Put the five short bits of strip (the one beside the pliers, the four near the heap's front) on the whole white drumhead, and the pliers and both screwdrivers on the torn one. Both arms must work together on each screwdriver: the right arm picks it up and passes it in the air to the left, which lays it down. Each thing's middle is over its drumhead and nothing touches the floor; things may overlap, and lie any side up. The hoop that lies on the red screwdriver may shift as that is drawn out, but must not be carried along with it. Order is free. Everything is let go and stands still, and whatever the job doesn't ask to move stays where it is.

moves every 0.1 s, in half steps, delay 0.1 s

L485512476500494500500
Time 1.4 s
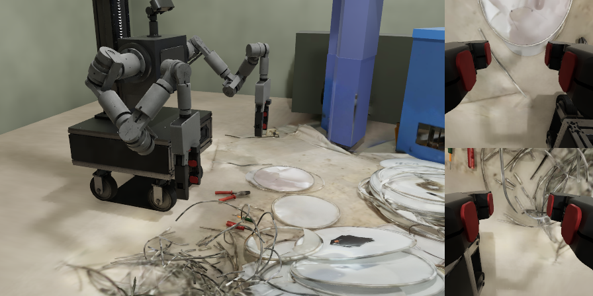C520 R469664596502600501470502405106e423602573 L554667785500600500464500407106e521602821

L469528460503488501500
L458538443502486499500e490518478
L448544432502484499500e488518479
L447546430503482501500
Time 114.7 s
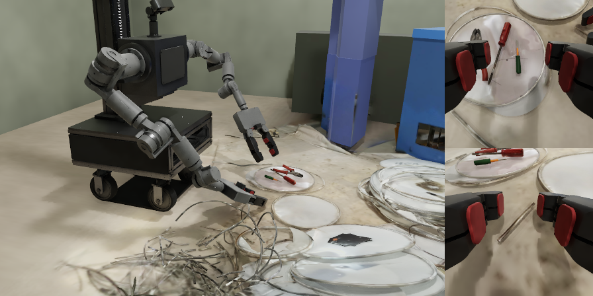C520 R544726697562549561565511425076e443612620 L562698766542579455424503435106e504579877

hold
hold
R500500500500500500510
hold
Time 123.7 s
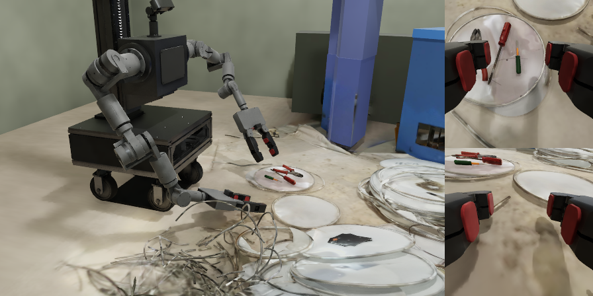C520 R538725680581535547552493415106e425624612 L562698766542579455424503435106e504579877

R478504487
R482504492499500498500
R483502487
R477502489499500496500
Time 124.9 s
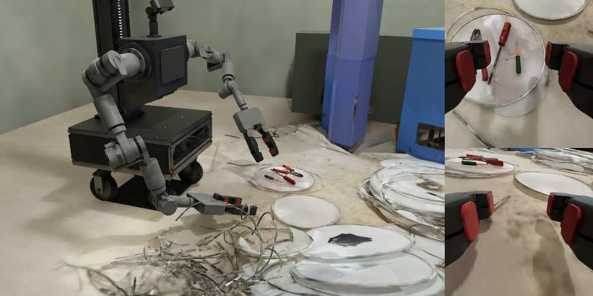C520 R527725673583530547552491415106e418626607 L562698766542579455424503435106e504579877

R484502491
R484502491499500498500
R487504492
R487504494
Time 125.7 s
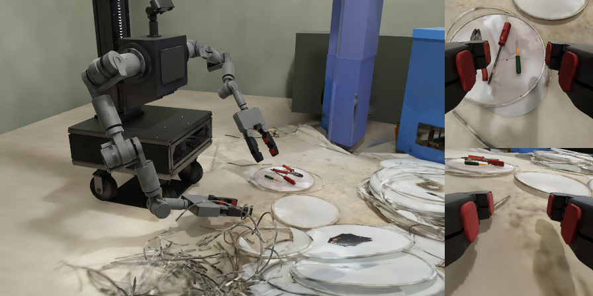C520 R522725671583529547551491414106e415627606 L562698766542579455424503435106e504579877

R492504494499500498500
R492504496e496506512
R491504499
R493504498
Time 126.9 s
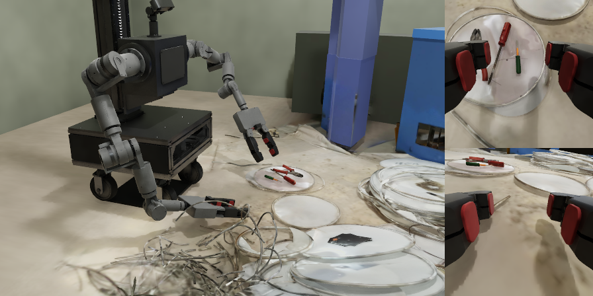C520 R519725669584528547551491414106e413628606 L562698766542579455424503435106e504579877

R493506498
R494504496
R493504498
R495504498
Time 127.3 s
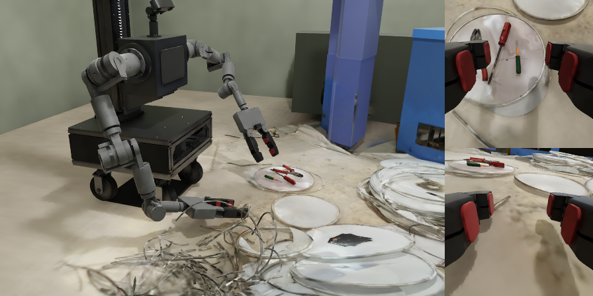C520 R518725668584527547551491414106e412629607 L562698766542579455424503435106e504579877

R497504499
R498504501
R498504501
R500500500500500500500
hold
R497500499
hold
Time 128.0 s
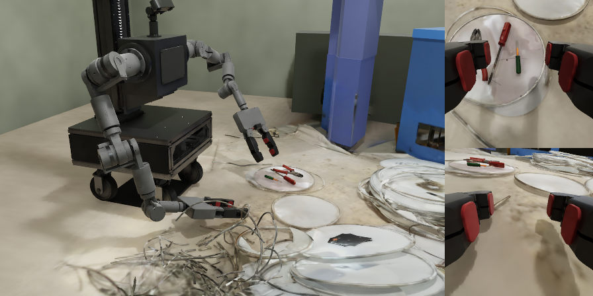C520 R518725668584527547551491414106e412628606 L562698766542579455424503435106e504579877

hold
hold
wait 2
R500504500
R500506500
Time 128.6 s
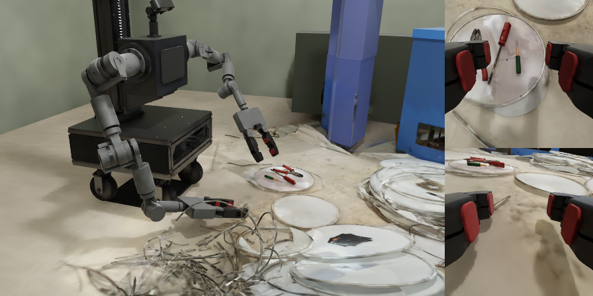C520 R518725668584527547551491414106e412628606 L562698766542579455424503435106e504579877

R499504503
hold
R494502496497500499500
R488500491495500498500
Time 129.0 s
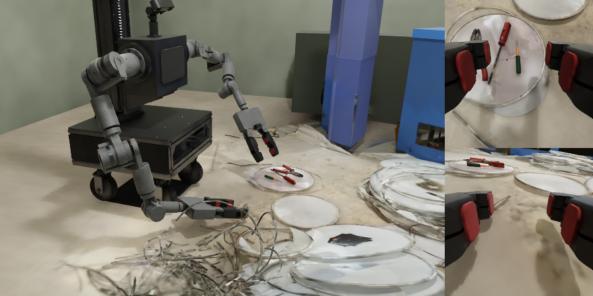C520 R518725668584527547551491414106e412629606 L562698766542579455424503435106e504579877

R487500492495500498500
R488502491495500498500
R492502494
R492500494497500497500
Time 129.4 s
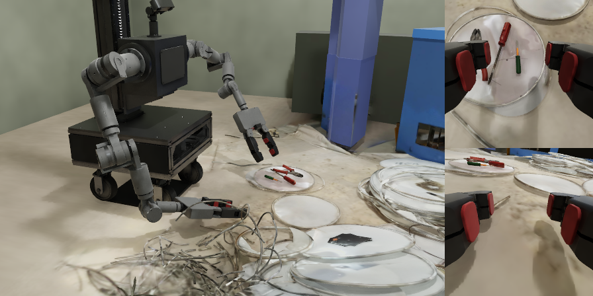C520 R515725667585527546550489414106e411629605 L562698766542579455424503435106e504579877

R492502494
R492502494496500499500
R492502494
R494502494497500497500
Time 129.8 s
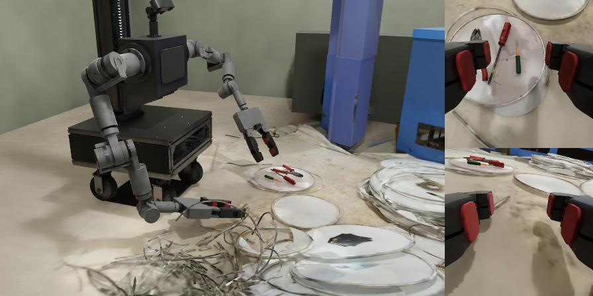C520 R514724666585527545550487414106e410629604 L562698766542579455424503435106e504579877

R495502498
R493502498
R495502498
R495504498496500499500
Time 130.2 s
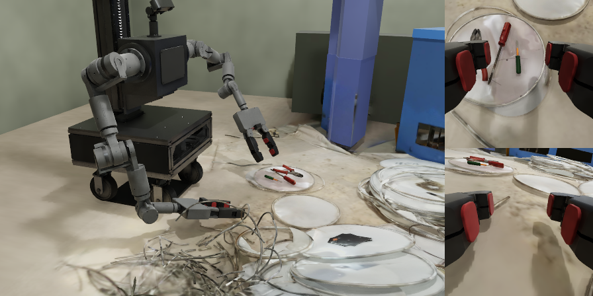C520 R513724665586526545549486414106e409629604 L562698766542579455424503435106e504579877

R495502498
R494502496
R494504496
R494504496497500499500
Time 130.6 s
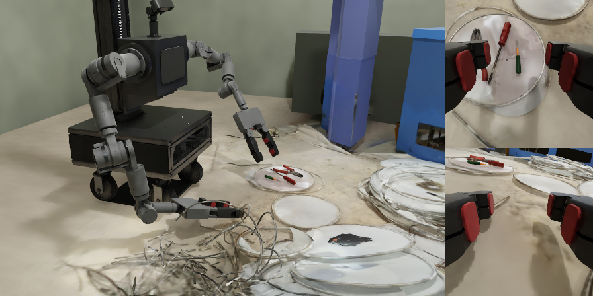C520 R513724665586526545549485414106e408629603 L562698766542579455424503435106e504579877

R494502496
R495502498495498498500
R495504498
R495502498
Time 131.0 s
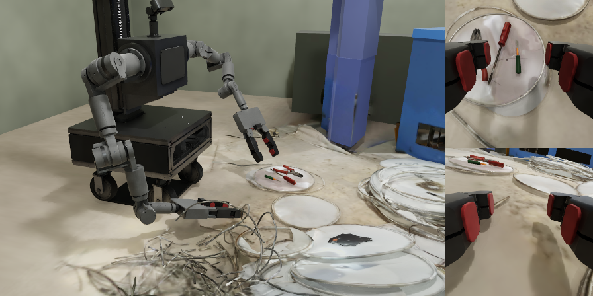C520 R512724664586525544549484414106e408629603 L562698766542579455424503435106e504579877

R495502498
R497504499
R497504499
R497504499
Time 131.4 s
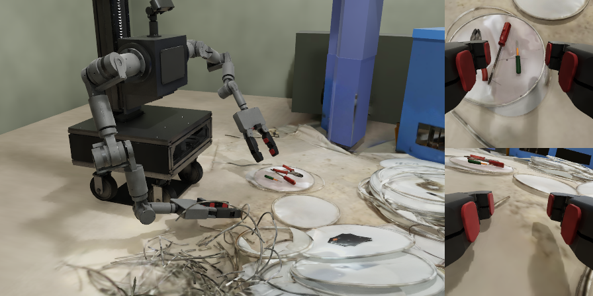C520 R511724664586525544549484414106e408629603 L562698766542579455424503435106e504579877

R500500500500500500500
hold
R500500500
hold
hold
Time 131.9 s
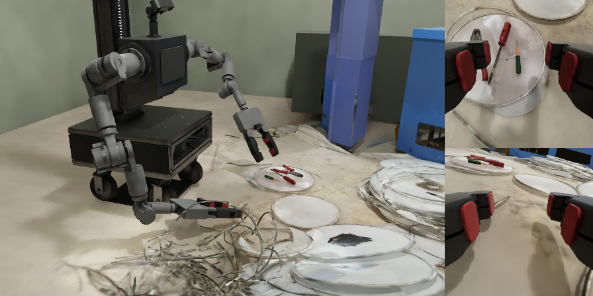C520 R511724664586526544549484414106e408629603 L562698766542579455424503435106e504579877

hold
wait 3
R501488510502500499500
R504474518505500496500
R504488535511498500500
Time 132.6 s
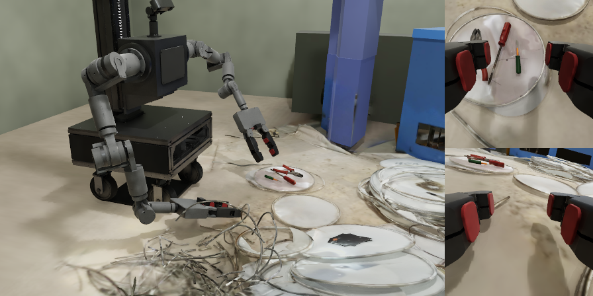C520 R511723665586525545549484415106e408629603 L562698766542579455424503435106e504579877

R500502553515498505500
R500506559513498508500
R497508558513498508500
R499506551513498508500
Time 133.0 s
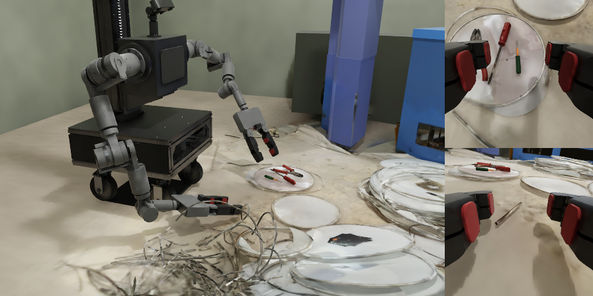C520 R511724676584524549551494414106e408630609 L562698766542579455424503435106e504579877

R500506547513500506500
R501504525508500504500e496508531
R497500510
R500500500
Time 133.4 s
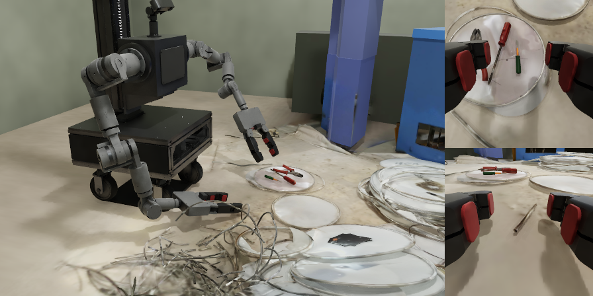C520 R511725683583524550552501415106e408632615 L562698766542579455424503435106e504579877

hold
hold
hold
hold
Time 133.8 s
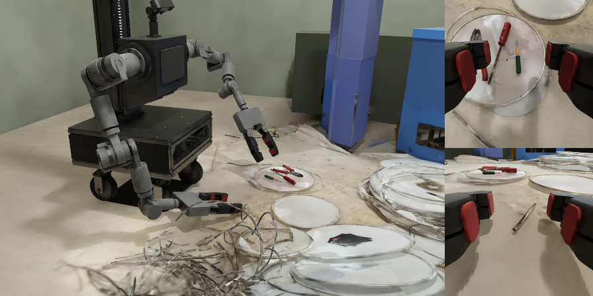C520 R511725682583524550552501414106e408632615 L562698766542579455424503435106e504579877

R499502498500498500500
hold
R499502498498498501500
R499504498499496503500e509494484
R501504497
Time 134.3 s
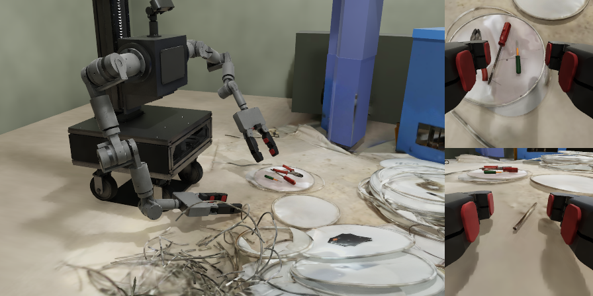C520 R510726684581525553555501416106e409631614 L562698766542579455424503435106e504579877

R499504498
R499504496499498503500
R499504496e510494488
R501504496500496500500e506498500
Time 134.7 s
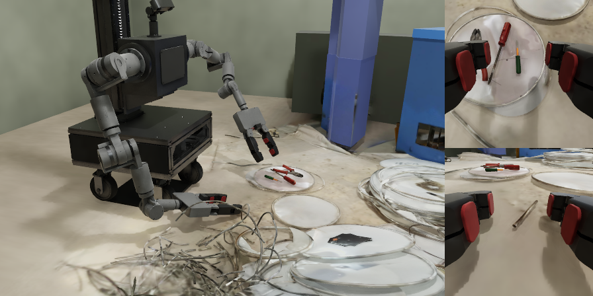C520 R510726683580527553555501417106e410631613 L562698766542579455424503435106e504579877

R503502497
R502502499
Re499500496
R500502500e500498494
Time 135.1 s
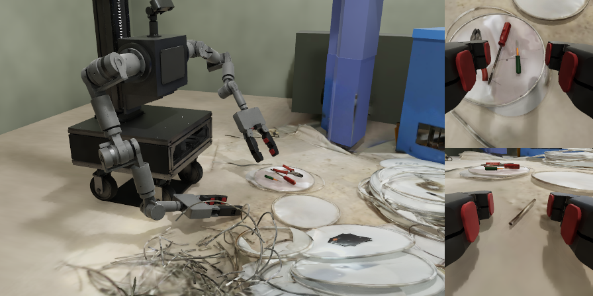C520 R510728681580527554556501417106e411631614 L562698766542579455424503435106e504579877

Re496500495
R500502500e494500496
R501502502e495500498
R500502500e494500496
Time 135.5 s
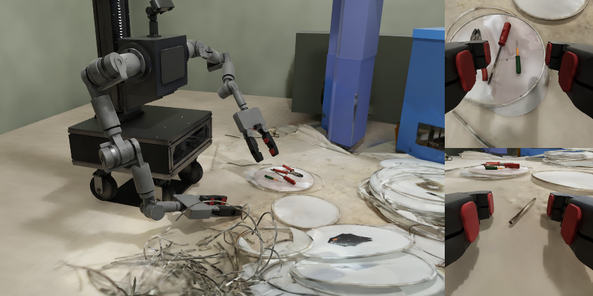C520 R511728681580526554556501417106e410632616 L562698766542579455424503435106e504579877

R500504500e493500498
Re493500498
hold
hold
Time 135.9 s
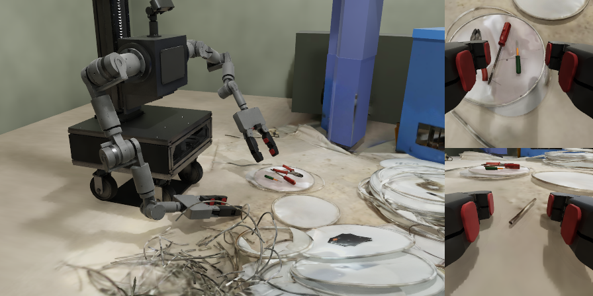C520 R511728681580526554556500417106e410632617 L562698766542579455424503435106e504579877

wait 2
R500502500500500500460
R500500500500500500460
R498502501500500500460
R499502498500500500460
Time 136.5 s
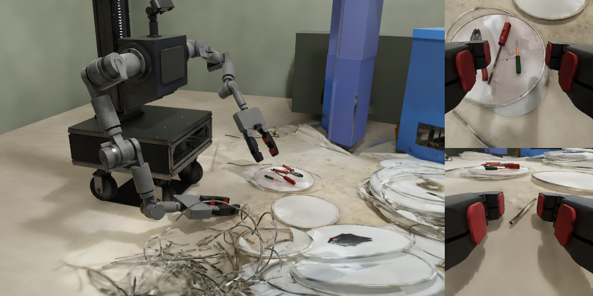C520 R511728682580526555556501417022e410632617 L562698766542579455424503435106e504579877

R500502500498500501478e504498494
R500504500498500501478e506498492
R499504498
R499504498
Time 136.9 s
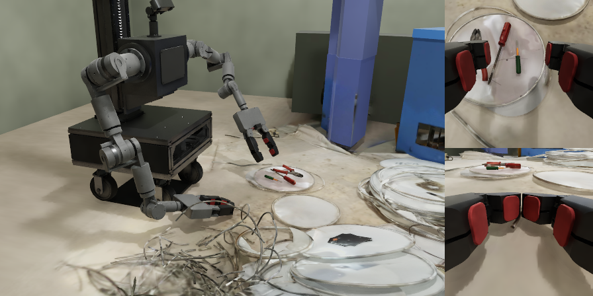C520 R511729682580527554556501417002e410632618 L562698766542579455424503435106e504579877

hold
R500502500e506498494
R499504498e507496491
R499504498499500503500e502496489
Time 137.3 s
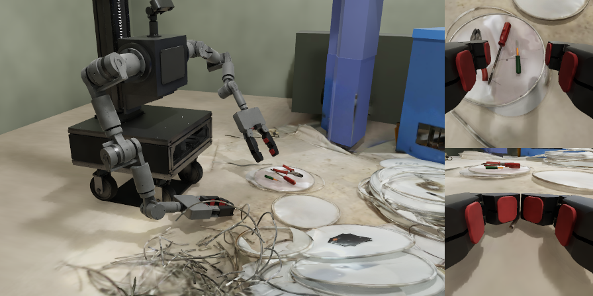C520 R511729681580526554556501417002e410632618 L562698766542579455424503435106e504579877

Re497496486
hold
R497504499
R499504498
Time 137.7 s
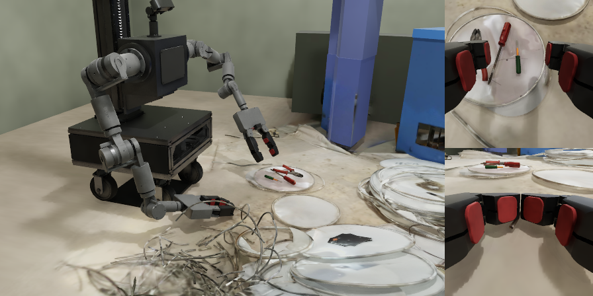C520 R511729682580527554556501417002e410632616 L562698766542579455424503435106e504579877

R500498500
R500494500
R501490497501500497500e508498497
R502486499e504500505
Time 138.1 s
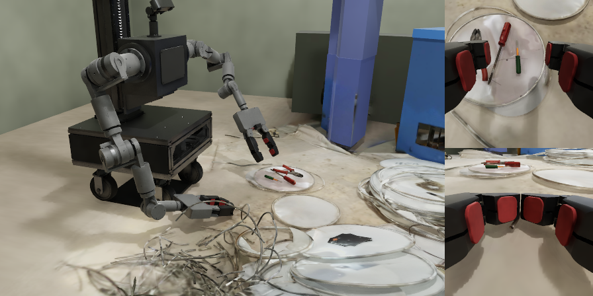C520 R510728682579527554556501417002e411631614 L562698766542579455424503435106e504579877

R504478501502500495500
R504476501502500495500e508498497
R503482501e513496493
R504484499501500497500
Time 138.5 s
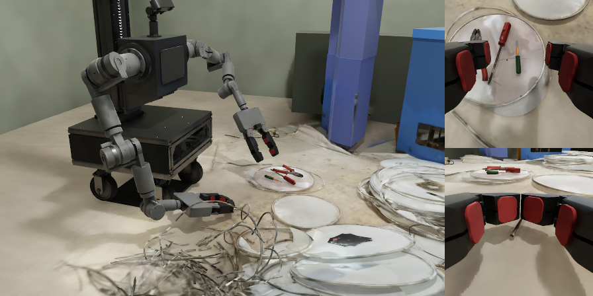C520 R510724683580525555557501418002e412630613 L562698766542579455424503435106e504579877

R503494497e499504509
hold
hold
hold
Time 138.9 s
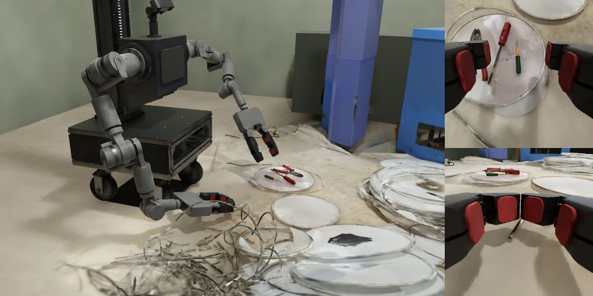C520 R511723681580524555556501417002e413630611 L562698766542579455424503435106e504579877

hold
hold
hold
hold
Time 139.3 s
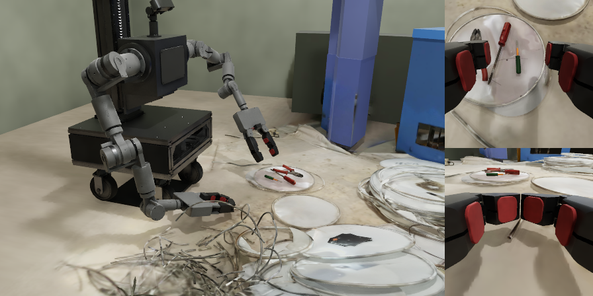C520 R511723681580524555556501417003e413630612 L562698766542579455424503435106e504579877

R500500500500500500540
R500500500500500500540
R500500500500500500540
hold
R500500500500500500507
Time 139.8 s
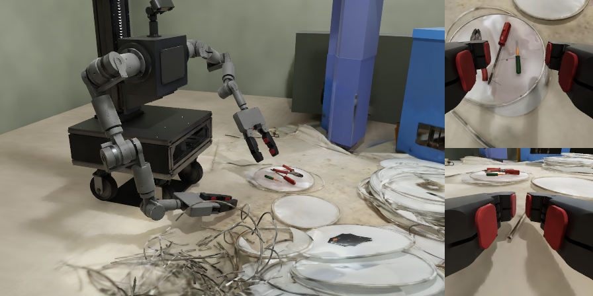C520 R511723681580524555556501417034e413630612 L562698766542579455424503435106e504579877

R500500500500500500514
hold
hold
hold
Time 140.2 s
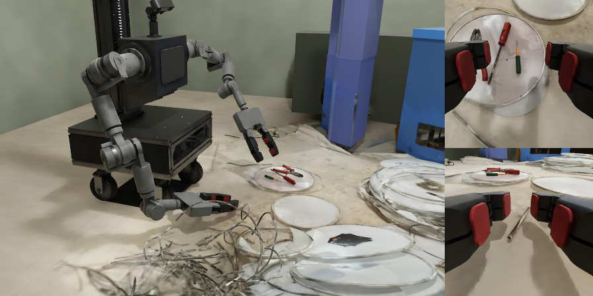C520 R511723681580524555556501417036e413630612 L562698766542579455424503435106e504579877

R500500500500500500507
R500498500500500500506
hold
Re494504508
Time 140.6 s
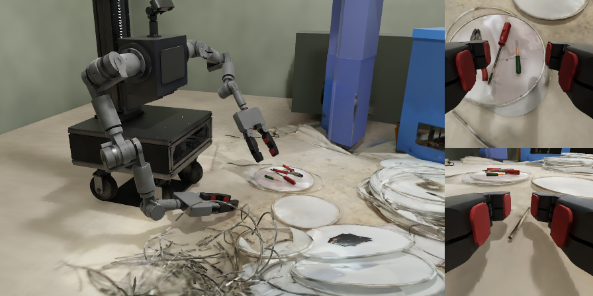C520 R511723682580524555556501417038e413630612 L562698766542579455424503435106e504579877

R500500500500500500507e494504508
R500502500500500500508e499502509
hold
hold
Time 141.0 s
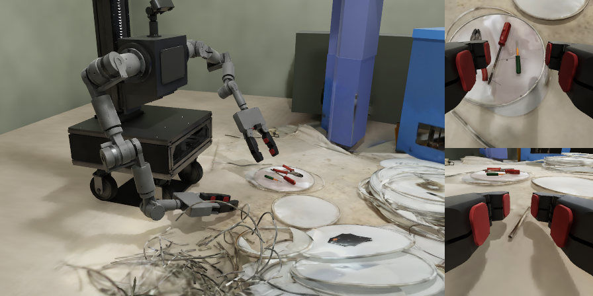C520 R511724681580524555556501417042e413630612 L562698766542579455424503435106e504579877

R501498502500500500507
R500500500500500500508
hold
hold
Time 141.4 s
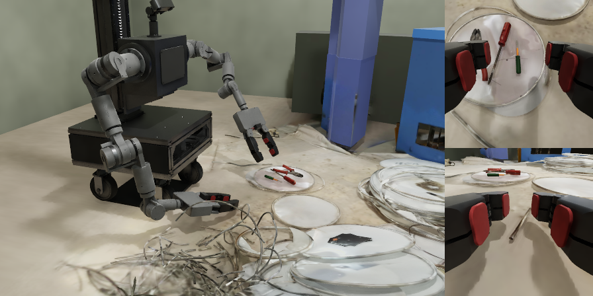C520 R511723682580524555556501417041e413630612 L562698766542579455424503435106e504579877

R500500500500500500507
R500500500500500500509
hold
hold
